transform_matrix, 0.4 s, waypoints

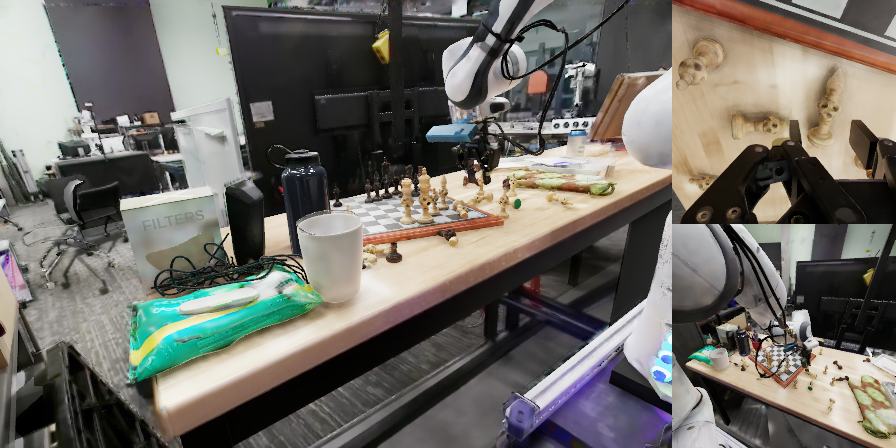R 475 -199 75, -4 -23 -97, 100 -7 -3, 45. Camera -70 582 273, 82 -48 -31, -53 -84 -9
matrix: 0.066 0.997 -0.042 0.475 0.970 -0.074 -0.231 -0.199 -0.234 -0.025 -0.972 0.075; gripper: 0.045

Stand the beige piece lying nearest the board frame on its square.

matrix: 0.156 0.987 -0.041 0.486 0.955 -0.161 -0.250 -0.216 -0.253 0.000 -0.967 0.057; gripper: 0.046
